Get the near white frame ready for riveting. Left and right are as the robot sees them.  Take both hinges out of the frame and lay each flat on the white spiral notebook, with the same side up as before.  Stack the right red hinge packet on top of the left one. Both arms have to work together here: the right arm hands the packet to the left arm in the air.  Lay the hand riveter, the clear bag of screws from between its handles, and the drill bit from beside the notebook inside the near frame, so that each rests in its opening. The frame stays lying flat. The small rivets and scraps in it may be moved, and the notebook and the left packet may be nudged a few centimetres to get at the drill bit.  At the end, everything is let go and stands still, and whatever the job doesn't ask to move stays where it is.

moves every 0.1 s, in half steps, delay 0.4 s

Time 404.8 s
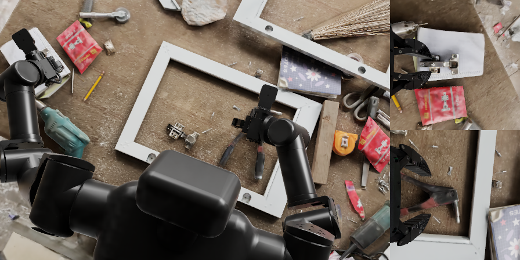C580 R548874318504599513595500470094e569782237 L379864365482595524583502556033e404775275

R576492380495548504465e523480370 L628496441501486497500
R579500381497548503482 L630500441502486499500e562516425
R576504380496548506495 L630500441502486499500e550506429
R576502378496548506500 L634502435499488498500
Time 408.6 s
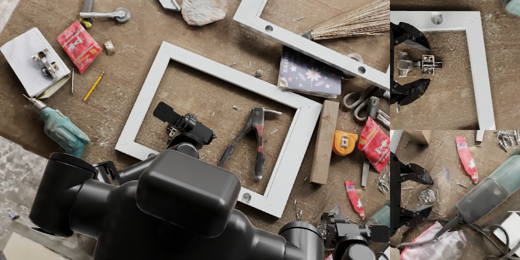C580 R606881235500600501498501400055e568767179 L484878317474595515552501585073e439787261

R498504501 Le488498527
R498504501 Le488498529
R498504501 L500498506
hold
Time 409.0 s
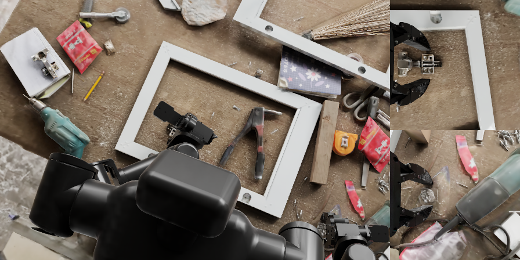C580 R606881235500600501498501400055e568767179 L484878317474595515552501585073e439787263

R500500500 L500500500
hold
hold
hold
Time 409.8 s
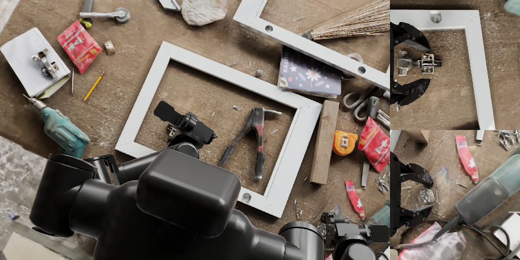C580 R606882235500600501498501400055e569767179 L484878317474595515552501585073e438786265

R497498497500500500460 L500500500500500500460
R497500497500500500461 L500500500500500500460
hold
hold
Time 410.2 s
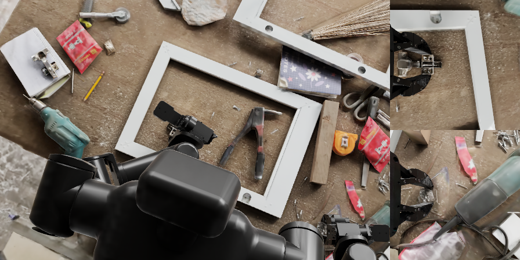C580 R607881235500600501499501400040e569767179 L484878317474595515552501585051e438786266

R496474499 L496474501
R494446502 L494446502
R471428528503488501490 L461432521502504499490
R443424552505478503490 L427432534501508497490
R418446577508468504490 L389454547502510499490e428494429
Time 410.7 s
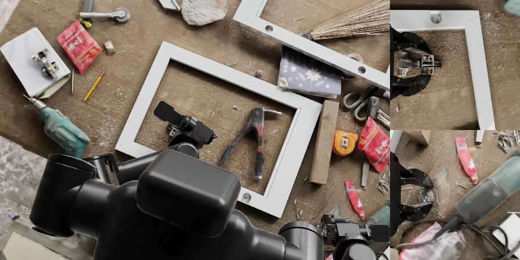C580 R606879235500600501499501400040e568766178 L483876316473595514552502585051e435786265

R405470588506464504490 L371478538497506499490e410482469
R399486596506462504490 L365490551501508502490
R401492602509462503490 L375494554503510501490
R400498600508462504490 L374498552503510501490
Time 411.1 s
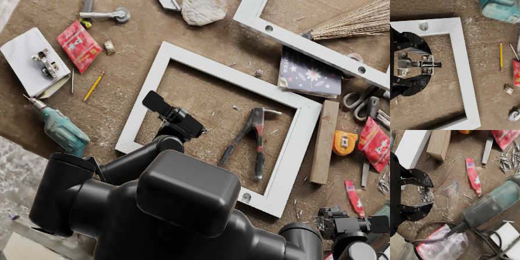C580 R597866244498600504512504401040e567765176 L471864322476596517558501582051e423785262

R398498599508460504490 L372496553501510502490
R399498603508460506490 L369496551501510502490
R400498598508462506490 L370496553503510501490
R403498601508462504490 L367498550501512502490
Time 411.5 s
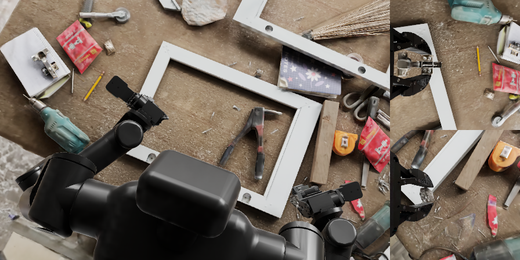C580 R577864263494600506537508408040e568770184 L445863333476595518563501578051e405778261

R400498598508462504490e508532594 L367498550501512502490
R401496602508462504490e508528601 L368498552501510502490e458454518
R402498598508462504490 L369500549501510502490e467460521
R402502599508462504490 L369498549501508502490
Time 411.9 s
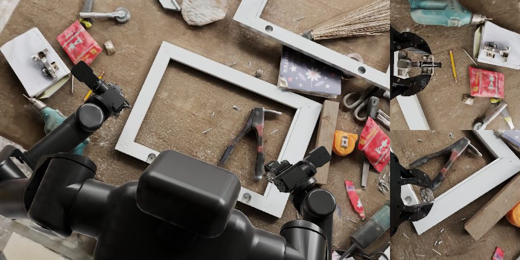C580 R557864282489599509561514422040e568778199 L420863343479596521570500572051e390768265

R400506600508462504490 L365498551499508503490
R409522595507464502490 L370498553501510502490
R415540587507466502490e488490624 L368498552501510502490
R448550553504480501490e498486589 L373504548499510503490
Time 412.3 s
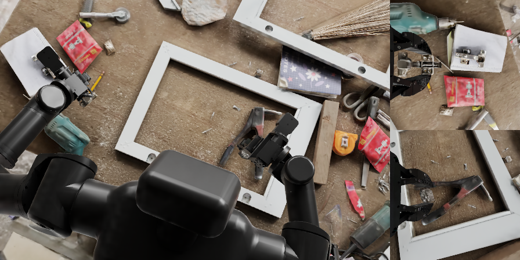C580 R537865301483598510579519441040e568782219 L394863353480595523576500566051e381759271

R482552527501490497490 L375506549501508502490
R496544506 L409516538501504502490
R496528501 L440524524500502500490
R499512503500500500517 L481526513
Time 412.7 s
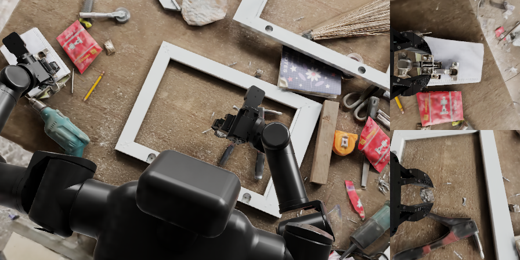C580 R520872318479597511589524460040e564783239 L368864364482595524581500559051e381753281

R500502500500500500517e515494508 L493520504
R499498503500500500515e515494508 L503512501500500500514
R504500501501498497507 L502504499498500501511
L502502499500500500510
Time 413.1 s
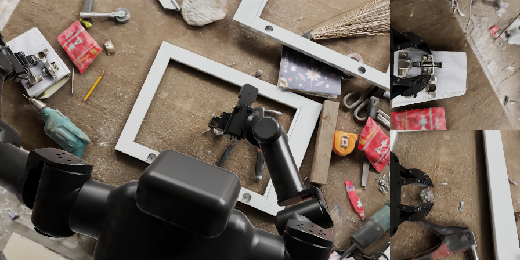C580 R520879318480597510589523461040e564782245 L355868369483595525583500556051e387754293

hold
L501502497
hold
hold
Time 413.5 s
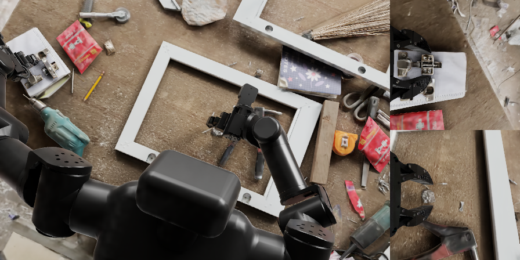C580 R520878319480597511589523462055e565781246 L355869369482595525583500556061e390754296

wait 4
R500470500 L502472499
R500442500 L504444499
R516404505501500496500 L548450474489524497460
R535380503499500492500 L600474446477548495460
R576396507501500479500 L626494435474556492462
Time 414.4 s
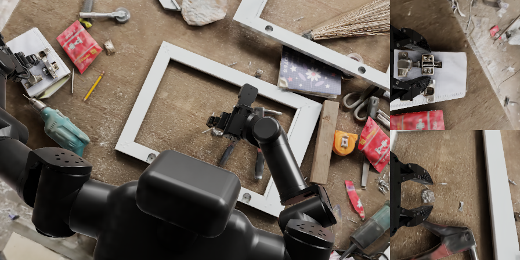C580 R520876318480597510590522462055e566781245 L355868369483595525582500557061e387753294

R613422505500500466500e558478502 L627502431474558492480
R633456501498500461500e566470510 L618522436477554493491
R644476508498498456500 L610538445479550494500
R644490503498498456500 L569550467486530496500
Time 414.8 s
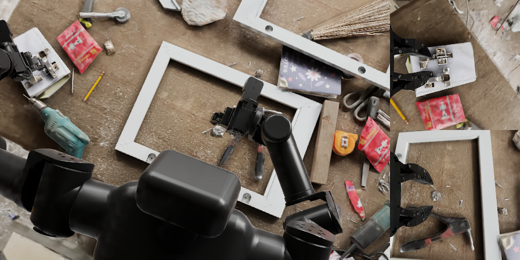C580 R528856318488599509591514462055e571780242 L371860361491598517594502533023e381748288

R646494503498498454500 L532556489495512497500
R652496501495498453500e583426540 L501534497
R652494501495498453500 L502510499
R652494503495498453500
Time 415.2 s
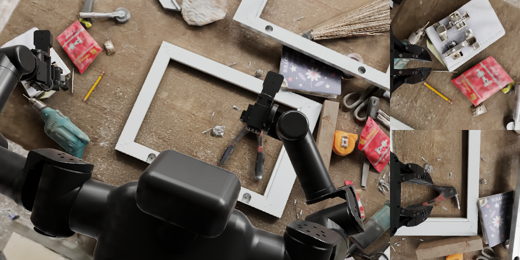C580 R556850317517598506591487461055e584773244 L393867350500600504600500500015e382750290

R650494501496498455500
R650496501496498455500
R649498499496500455500
R634508498496500463500
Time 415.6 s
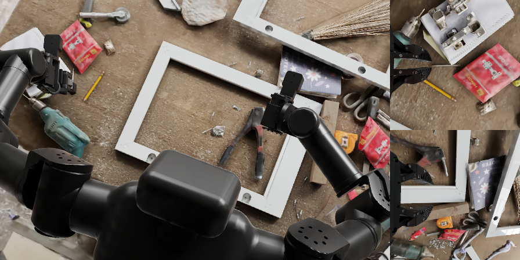C580 R586850316547588503582457463055e596762250 L393871350499600503600501499015e386753291

R621516498496500470500
R605526499496500476500
R593534501498500482500
R570538502499502490500
